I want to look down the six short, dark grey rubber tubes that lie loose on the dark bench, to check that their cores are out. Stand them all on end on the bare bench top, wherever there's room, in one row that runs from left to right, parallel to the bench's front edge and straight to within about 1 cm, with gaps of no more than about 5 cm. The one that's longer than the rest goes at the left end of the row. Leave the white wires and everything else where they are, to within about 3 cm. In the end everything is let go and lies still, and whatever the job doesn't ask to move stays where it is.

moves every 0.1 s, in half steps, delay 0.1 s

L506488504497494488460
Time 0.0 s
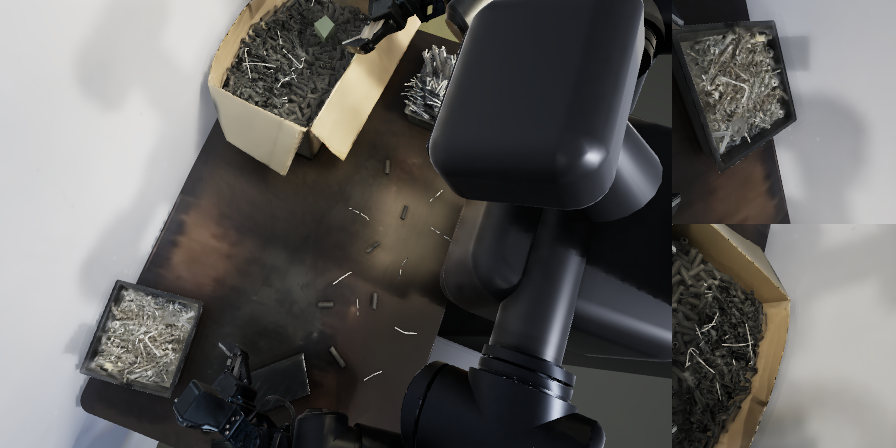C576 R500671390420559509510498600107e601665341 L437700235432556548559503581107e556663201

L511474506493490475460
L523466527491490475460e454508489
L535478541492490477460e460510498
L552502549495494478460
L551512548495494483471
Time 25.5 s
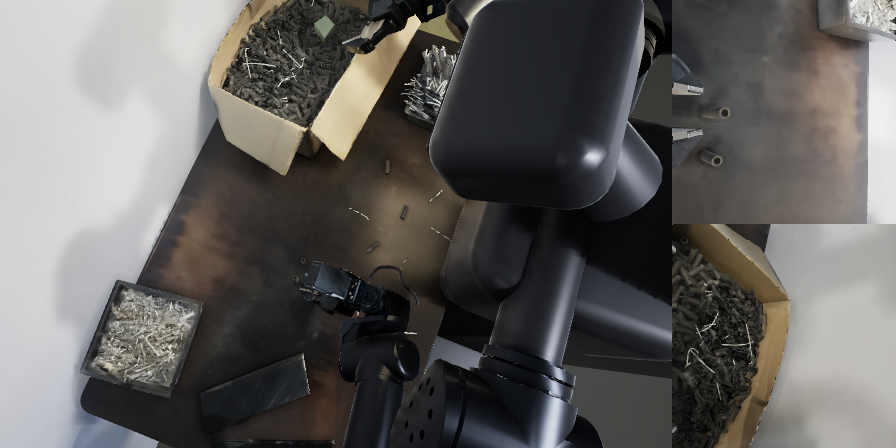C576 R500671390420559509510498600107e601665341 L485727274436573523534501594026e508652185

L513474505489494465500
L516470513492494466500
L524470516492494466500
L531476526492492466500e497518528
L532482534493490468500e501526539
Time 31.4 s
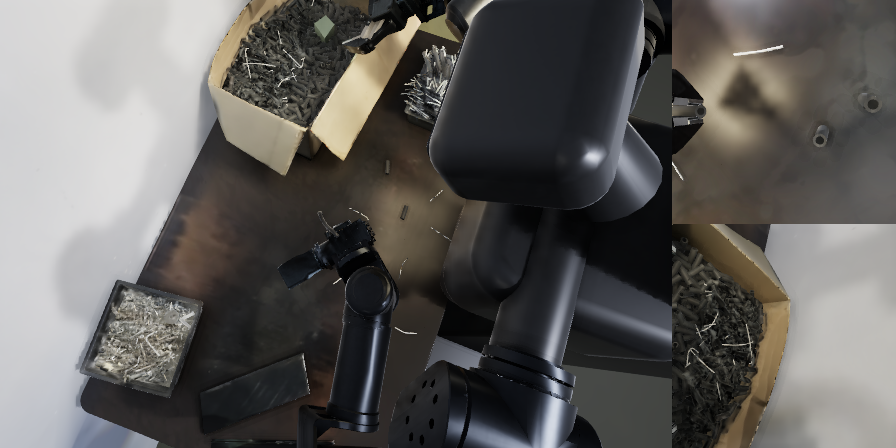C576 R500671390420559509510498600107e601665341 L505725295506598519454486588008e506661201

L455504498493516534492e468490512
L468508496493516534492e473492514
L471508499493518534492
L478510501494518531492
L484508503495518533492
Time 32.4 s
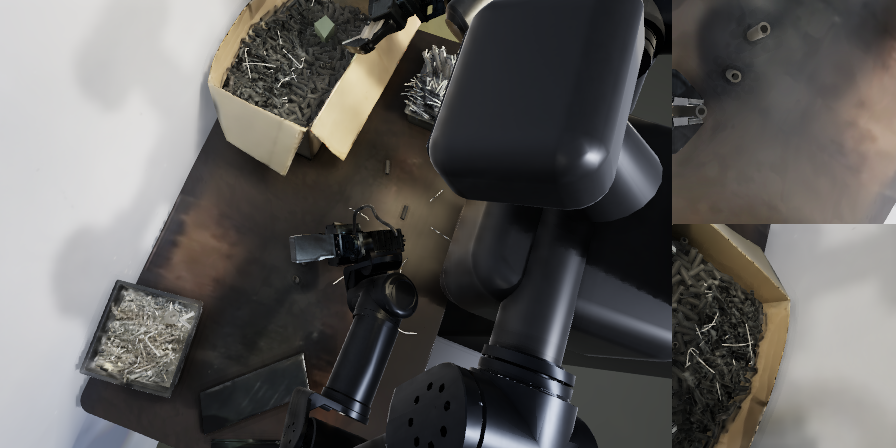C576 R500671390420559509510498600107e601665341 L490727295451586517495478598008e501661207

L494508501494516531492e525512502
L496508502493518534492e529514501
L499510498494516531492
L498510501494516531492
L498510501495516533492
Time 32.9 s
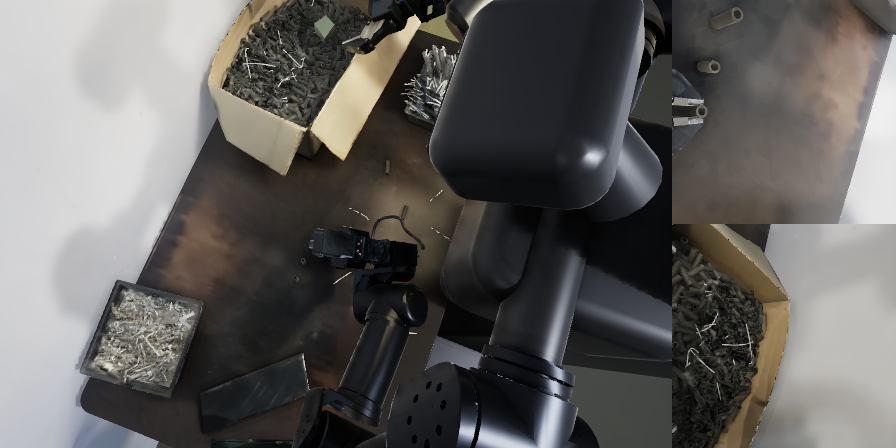C576 R500671390420559509510498600107e601665341 L488728296432570521514484598008e505663208

L499508503495516533492e533512501
L500510500493516534492e538514497
L499512498494514531492
L498512501494516531492
L500506500497510519492
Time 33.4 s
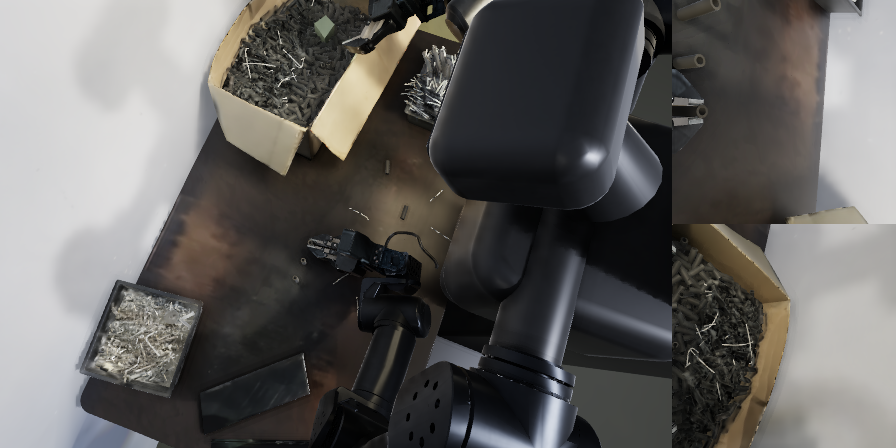C576 R500671390420559509510498600107e601665341 L486730296416546531533497594008e511665209

L504504498e514504496
L503500503e511502495
hold
hold
hold
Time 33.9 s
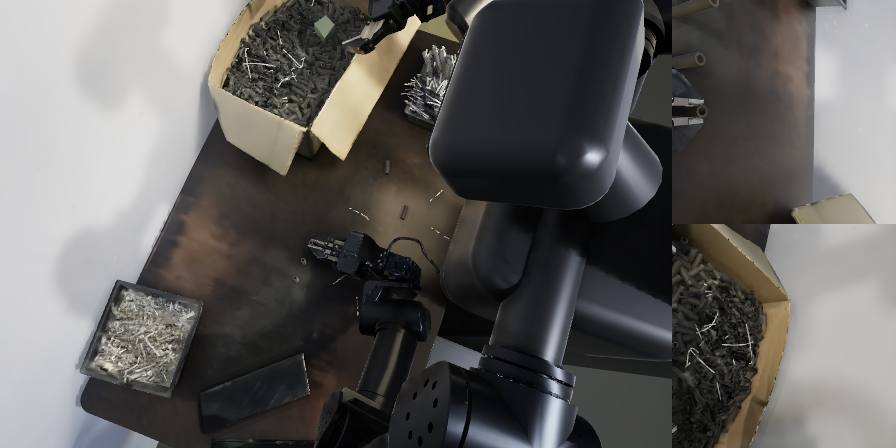C576 R500671390420559509510498600107e601665341 L486731296415541533536500593008e513666209

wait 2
L500504500
L500504500
L500506500
L501506502e523504492
L501506502e526506491
L503506497
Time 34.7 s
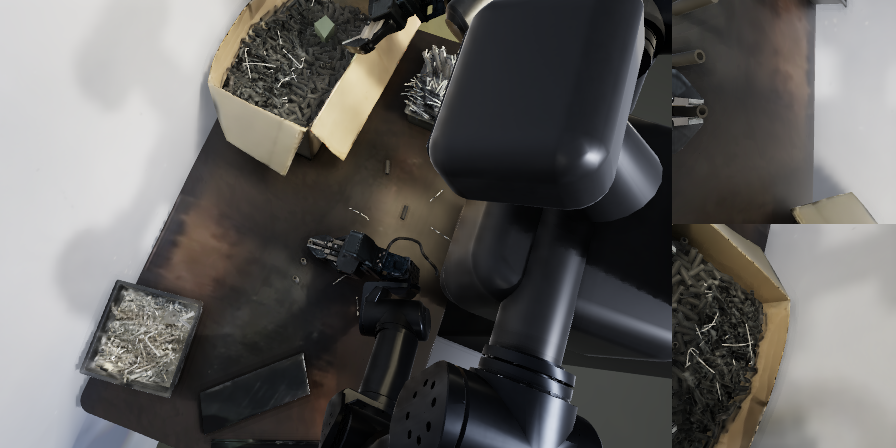C576 R500671390420559509510498600107e601665341 L486731296415541533536500593008e515666209

L502506499
L500504500
L500500500
hold
hold
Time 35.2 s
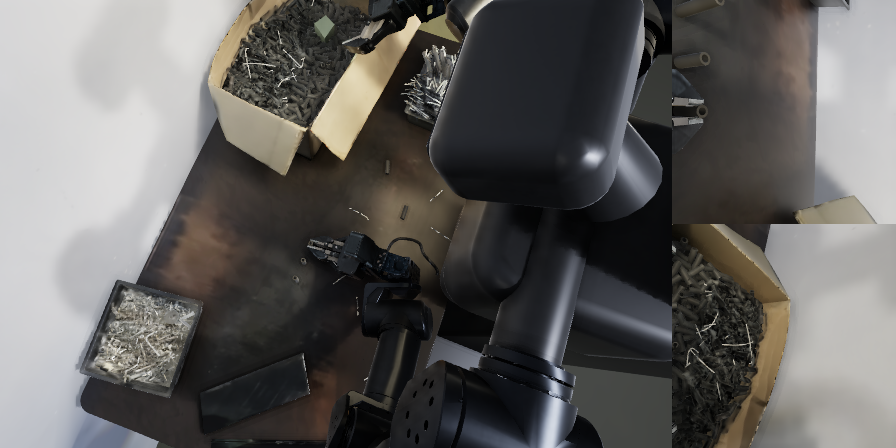C576 R500671390420559509510498600107e601665341 L486732296415541533536500593008e517667208

hold
L500500500500500500519
L500500500500500500519
L500500500500500500516
L500500500500500500505
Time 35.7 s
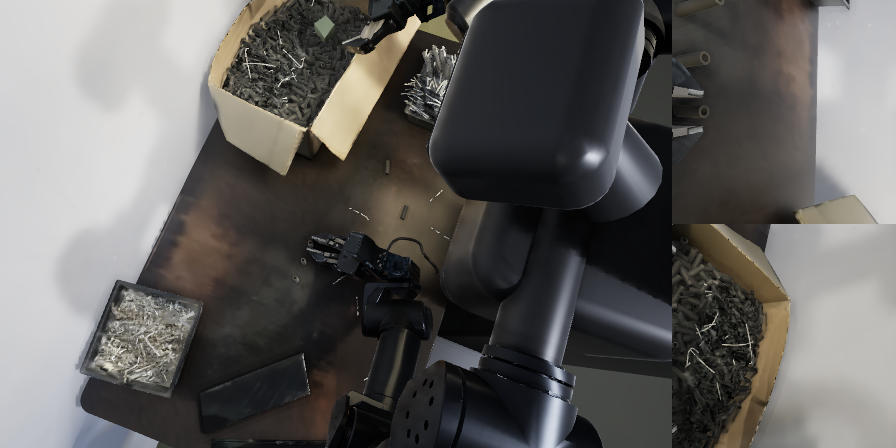C576 R500671390420559509510498600107e601665341 L486732296415541533536500593024e517667208

hold
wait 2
L509492496
L517482493
L520480491494506487500
L521482493488512472500e482478449
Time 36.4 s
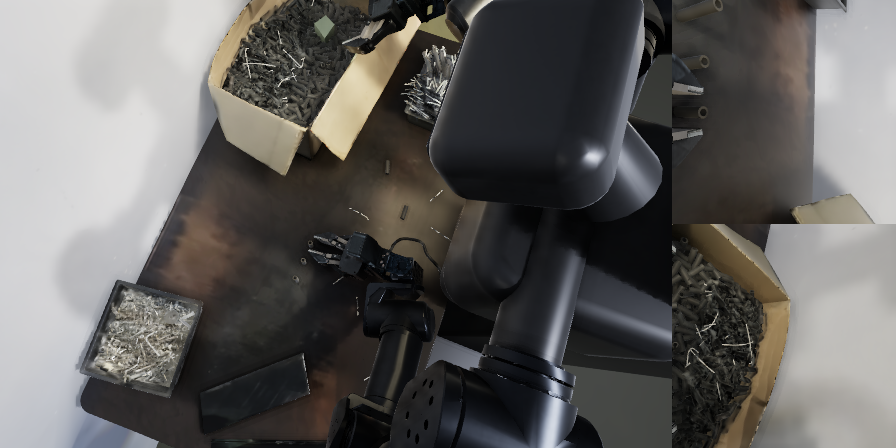C576 R500671390420559509510498600107e601665341 L488730295416544533536500593026e516666206

L518474492486514469500e478474444
L519470488488512468500
L525468478487514471500
L527464473486516473500
L531468467486516473500
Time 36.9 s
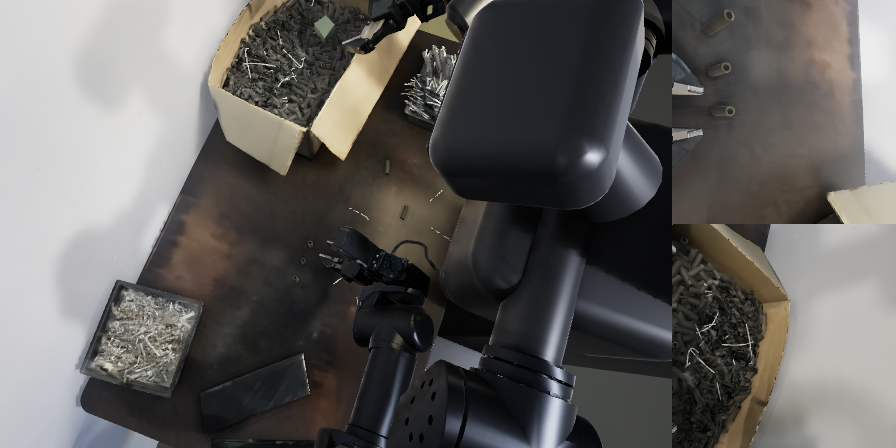C576 R500671390420559509510498600107e601665341 L496726291437570534548500588026e509659194

L532472462484516474500e480466459
L529482461483518475500e483470466
L528488464483518475500
L525494467481520476500
L520494472482520478500
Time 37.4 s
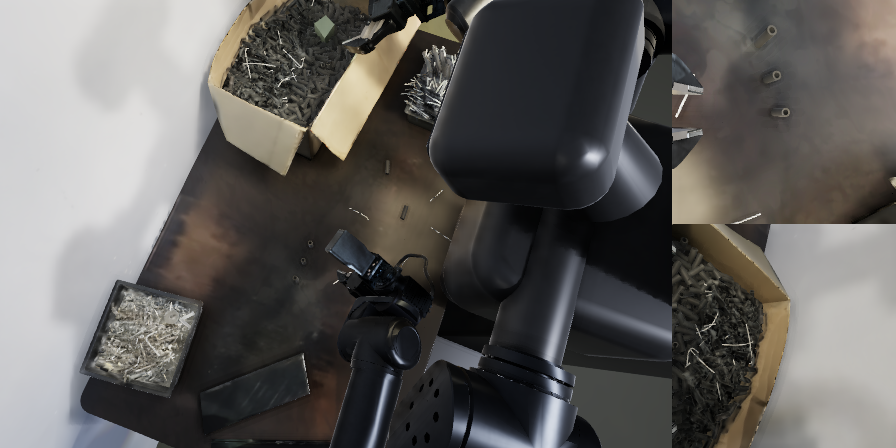C576 R500671390420559509510498600107e601665341 L506722281463588529562500579026e503651186

L516498476480520480500
L515502478480520480500
L512506482479522483500
L511506484478524485500
L510508489478524485500
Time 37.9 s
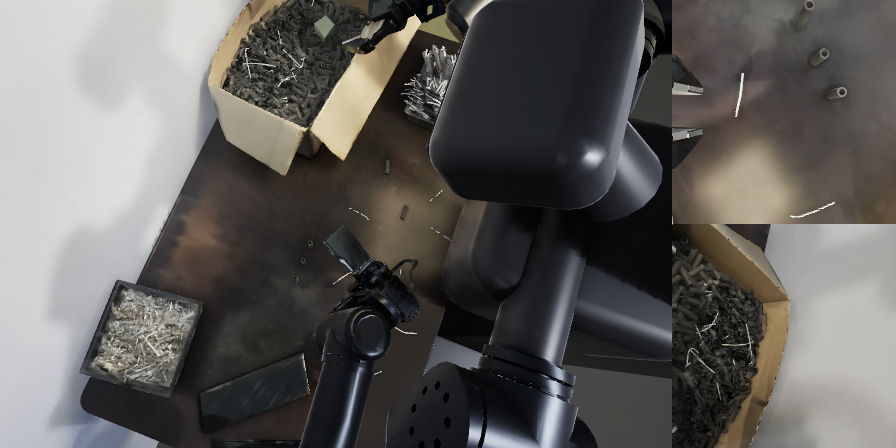C576 R500671390420559509510498600107e601665341 L513723274487598516576499565026e495648189

L511510491478524485500
L508512494477526488500
L508512494477526488500
L509510496478528490500
L507512495477528492500
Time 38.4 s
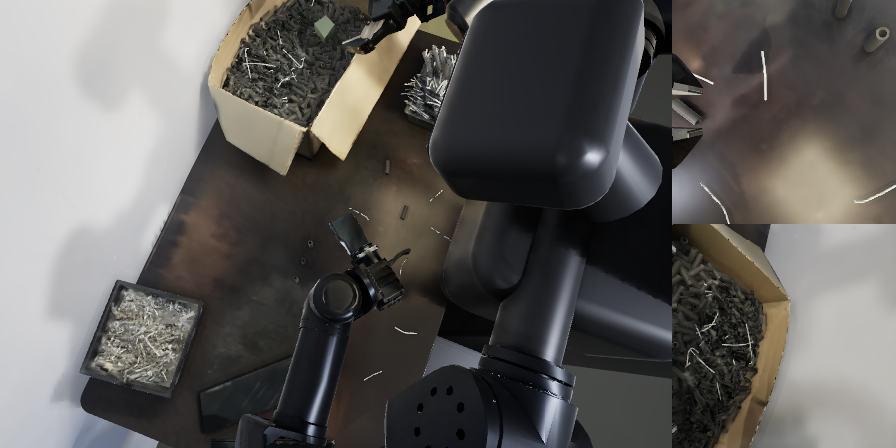C576 R500671390420559509510498600107e601665341 L517725271503600497589499546026e489650202

L508512499477530492500
L506510498478530494500e457486586
L504510498479530496500e455478592
L497510497478534499500
L497510499478534501500
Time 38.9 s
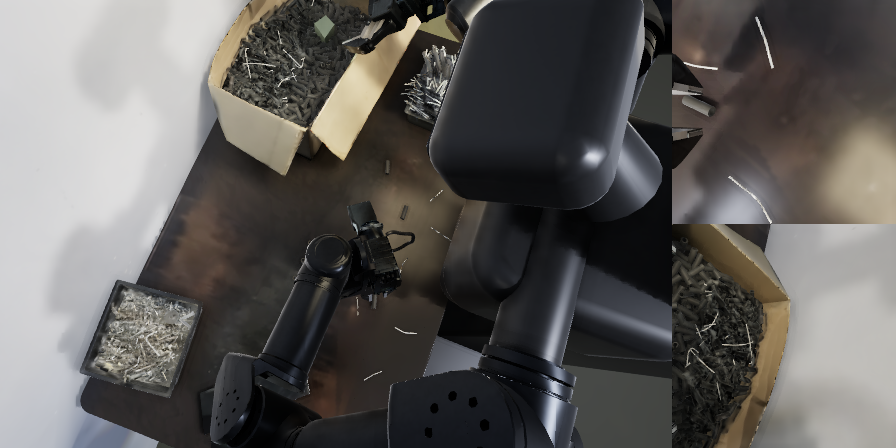C576 R500671390420559509510498600107e601665341 L520727269507597478597498525026e481649218

L500508500478534501500
L502508499479534502500e487474601
L500508500482534503500e489466605
L489504500489522505500
L490504498495508504500
